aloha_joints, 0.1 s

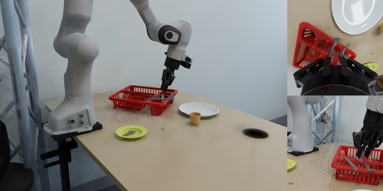R joints 4 9 -13 -135 10 127 -36, 434 -48 115, -26 15 -95, -43 -90 -3, 27. Camera -446 -1062 480, 57 77 -29, 80 -60 0
[0.068, 0.159, -0.224, -2.357, 0.181, 2.224, -0.633, 0.32]

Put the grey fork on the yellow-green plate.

[0.080, 0.169, -0.219, -2.308, 0.184, 2.168, -0.558, 0.32]
